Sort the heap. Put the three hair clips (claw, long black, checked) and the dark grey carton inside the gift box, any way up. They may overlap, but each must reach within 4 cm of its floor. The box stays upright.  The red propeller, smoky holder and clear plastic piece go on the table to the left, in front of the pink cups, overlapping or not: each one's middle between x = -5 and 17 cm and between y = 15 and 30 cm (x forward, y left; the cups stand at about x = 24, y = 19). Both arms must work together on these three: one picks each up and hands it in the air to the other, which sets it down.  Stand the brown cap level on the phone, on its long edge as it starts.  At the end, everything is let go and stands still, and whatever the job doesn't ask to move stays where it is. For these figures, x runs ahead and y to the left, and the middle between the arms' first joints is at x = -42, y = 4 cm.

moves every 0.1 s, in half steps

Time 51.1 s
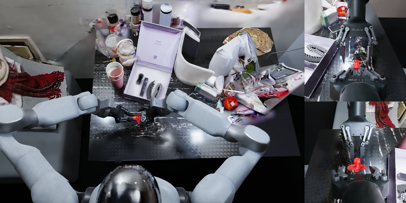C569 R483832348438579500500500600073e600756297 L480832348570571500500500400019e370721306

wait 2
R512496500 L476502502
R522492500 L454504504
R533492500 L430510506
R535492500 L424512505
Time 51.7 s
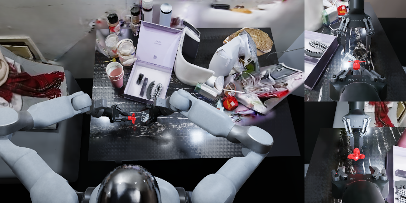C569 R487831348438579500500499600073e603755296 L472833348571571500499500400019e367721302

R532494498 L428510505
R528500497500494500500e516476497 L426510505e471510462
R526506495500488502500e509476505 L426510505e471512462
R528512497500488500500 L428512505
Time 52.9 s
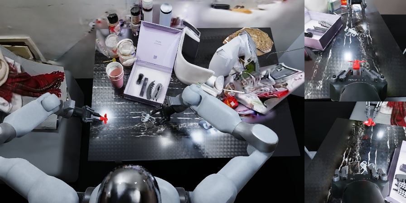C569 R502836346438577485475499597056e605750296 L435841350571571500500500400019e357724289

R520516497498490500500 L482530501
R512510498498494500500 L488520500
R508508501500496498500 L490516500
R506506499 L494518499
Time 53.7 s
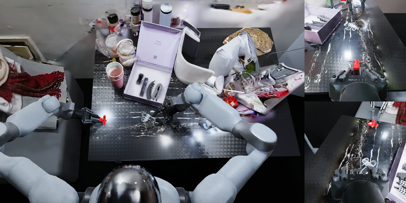C569 R505838346438577481469499595056e604750297 L433847350571571500500501400019e359728291

R504506497498498500500 L496512499
R503506495 L496506501500500500516
R502504498 L496502501500500500516
R499502496 L498502498500500500513
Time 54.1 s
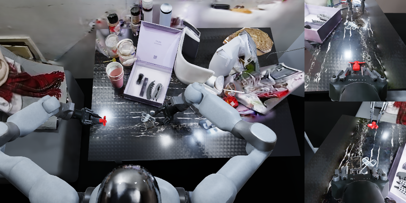C569 R505838346438576481469499595056e604750297 L433848350571571500500501400031e360728292

R499502496 L498502498498500500505
R499504496
R499504496 L498502498
R499502496 L498502498
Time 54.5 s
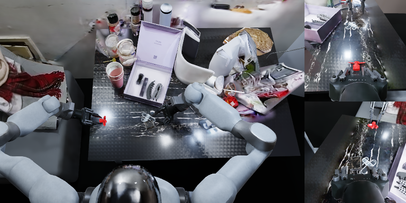C569 R505839346438576481469499595056e604750297 L433848350571571500500500400034e360728292

R499502496 L498502498
R499502496 L498502498
R501502496 L498502498
R501502496 L498504498
R499502496
R499502496
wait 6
R489514496
R480526491
R480536489
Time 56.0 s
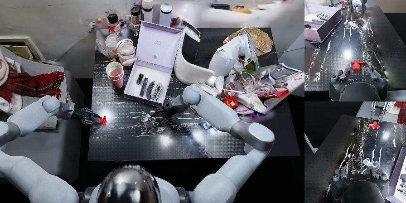C569 R503841345438576480469499595056e603751297 L433848350571571500500500400034e360728292

R486538492
R493538497
R498536500
R500522502502500498460
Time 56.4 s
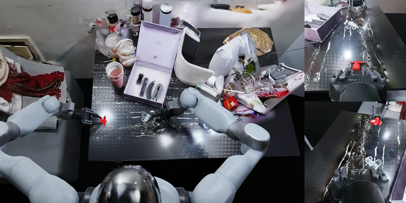C569 R501848344439576480469500595051e601755298 L433848350571571500500500400034e360728292

R502510502502500498460
R500500502500500500460
R501500504500500500460
R501500504500500500460
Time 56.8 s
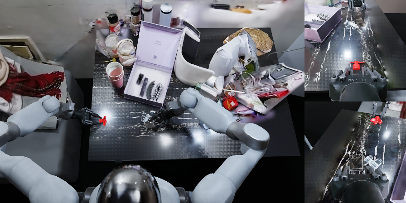C569 R501849344439576480469500595044e601755298 L433849350571571500500500400034e360728292

R500500502502500500460
R500480502 L498476498
R500458502 L494454499
R501444506 L494440503
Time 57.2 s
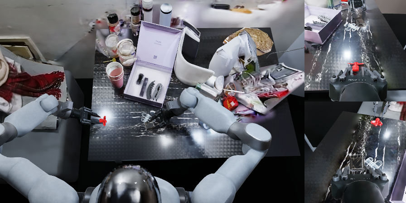C569 R501845343439577480469500595044e602753298 L432843350570571500500499400034e358726290

R499442508 L498442502
R501464506 L502464500
R501486504 L502486502
hold
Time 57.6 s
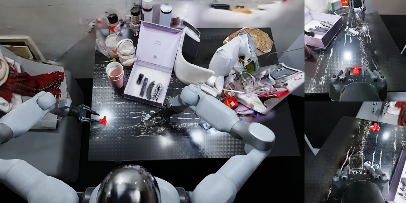C569 R501839344439577480468499595044e603751297 L432837350571571500500500400034e356723287

hold
R503498504
R503498504
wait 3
R491496504500506500490 L524494498502500500530
R481492507500512500490 L548488498502500500530
R471488507500514502490 L570482496500500498522
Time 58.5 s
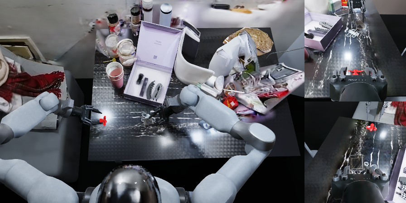C569 R499838345438577484474499597044e604751297 L437836349570571500501500400060e356723287

R468488504500514502490 L577480497500500500507
R468488502500514500490 L579480496
R466488504500516500490 L577478497
R462486505500518502490 L577480497e509512515
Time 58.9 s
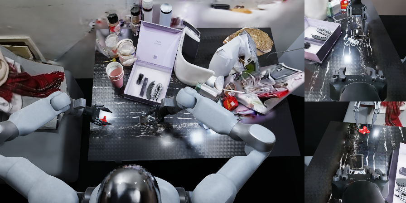C569 R493835347437577492486499599044e604752296 L451833349570572501501500400064e358722290

R464488502500516502490 L575480497e511514514
R467488500500514500490 L576482495
R470490501500512500490 L576482495
R472490501500510502490 L568482496
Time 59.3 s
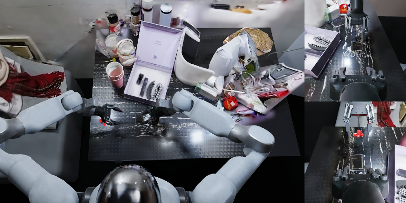C569 R488834348437577498496499600044e603753296 L464830349570572501501500400064e361724294

R482494499498506502490 L544488498
R486496499 L536496500
R486498500500502500490 L535500500
R488498500 L536500498e510516510
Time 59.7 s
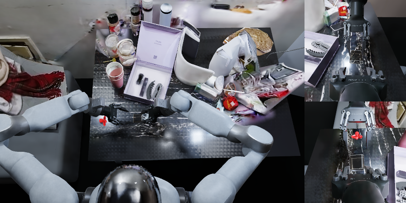C569 R485833348436577500499499600044e602754296 L472829348570571501500500400064e363725298

R489498498 L528500497e507516507
R489498498 L520506498
R490500500e499488508 L516510499
R490500500e500486510 L512512500
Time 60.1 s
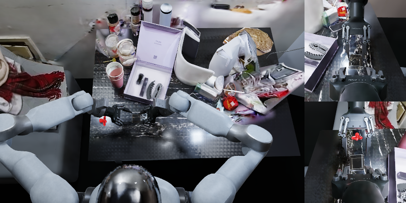C569 R484833348436577500500500600044e602754297 L476830348570571500500500400064e365727299

R494500499 L511512502
R494500501 L511512504
R494500501 L511510502
R494500501 L507506503502500498460
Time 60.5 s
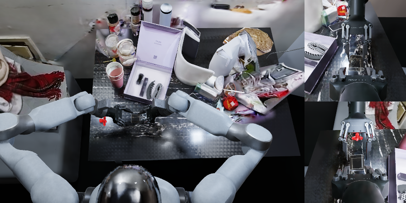C569 R483833348436577500499499600044e602753298 L478832348570571500500500400059e366728300

L502502502502500498460
L500502502500500500460
L500500502500500500460
L500500502500500500460
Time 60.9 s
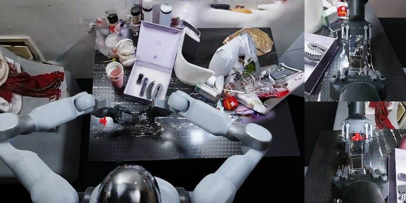C569 R483833348436577500499500600044e601753298 L478832348571571500500501400047e366728300

L500500502500500500460
hold
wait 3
R500498500500502500515
R500498500500502500515
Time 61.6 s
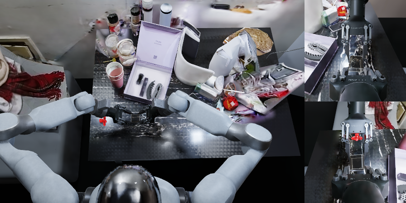C569 R483833348436577501500499600049e601753298 L478832348571571500500501400047e366728300

R500500498500500502512
hold
R504502497
R504502499
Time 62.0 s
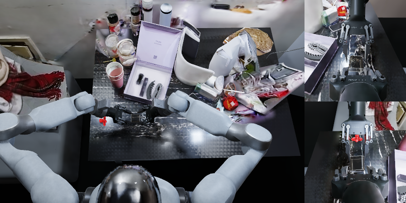C569 R482832348435576501500499600057e602753298 L478833348571571500500501400047e366728300

R504502499
R531496501 L491502508
R558488504 L480504516
R552492509501486496500 L462506529
R528498509503472493500 L452508537
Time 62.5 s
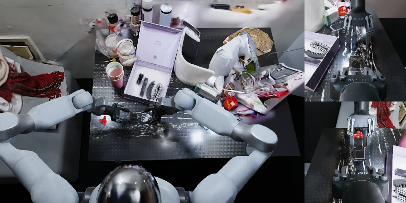C569 R490831349436577496492499600057e604750297 L474833351571570500499500400047e366728300

R515508514503466493500 L441510545
R515514516503464493500 L437510548
R518516519503464493500 L436512550
R516516520505466493500 L435512548
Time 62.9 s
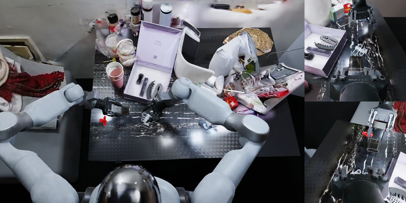C569 R492832351442580482466497594057e596747306 L462834360571570500499501400047e366729300

R516518520505466491500 L437512548e502518500
R515518518503464491500 L441512547e504520501
R514516520503466493472 L448518542
R514516520503466493472 L455522534
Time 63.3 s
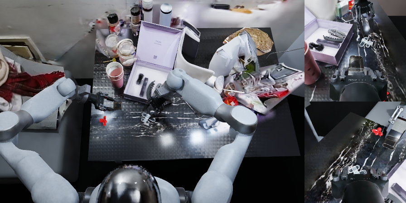C569 R494835353451582471445496583050e588746313 L453836368571571500500501400047e367731301

R510512512501480496480 L473516517
R508510511503480495495 L482518511
R516514509503470493500e455476532 L485524509
R506508509501480494500e461472529 L489520504
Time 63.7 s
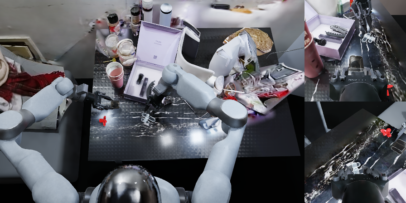C569 R495837355460584463428497570030e579744319 L448841371571571500500501400047e369734303

R510508512501484494500 L491518504
R516512509501480496500 L494520501
R510512508503480495500 L494522499
R507506507501488496500e473476517 L494514499
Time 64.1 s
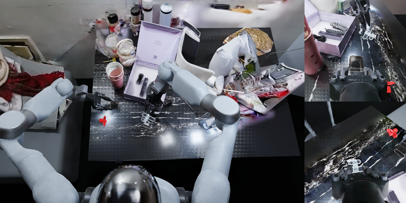C569 R496838357467585460420498560030e572742323 L447844371571571500500501400047e370736303

R507504505499490496500e476472516 L494512501
R514506508501490496500 L496514501
R509506505502490498500 L496518499
R509506503502490498500 L496518499
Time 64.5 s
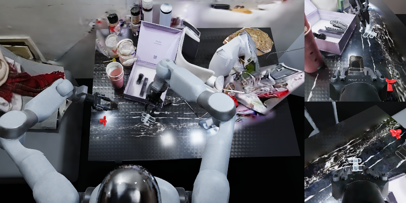C569 R497839358471586458416498554030e568738325 L447847371571571500500501400047e371737304

R507506503502492498500e481484509 L496512499
R504504501e487484508 L498506498500500500516
R509502503 L500502500500500500516
R504502499 L500502500500500500514
